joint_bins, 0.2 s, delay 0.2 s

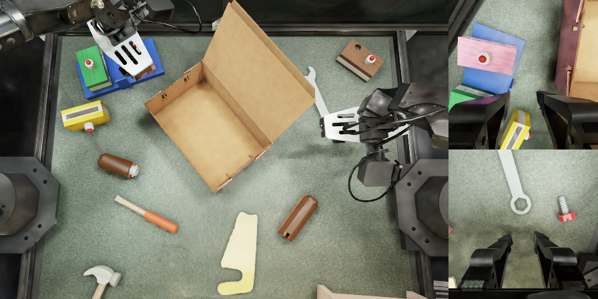R joints -33 -9 44 -3 53 -123, 152 -246 68, 2 2 -100, 7 -100 -2, 29. L joints 44 9 10 2 71 6, 277 201 118, 0 1 -100, -76 -64 0, 30. Camera -1 2 712, 18 1 -98, 1 -100 0

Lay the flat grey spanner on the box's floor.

119 143 114 127 126 101 132 128 128 128 128 128 128 132
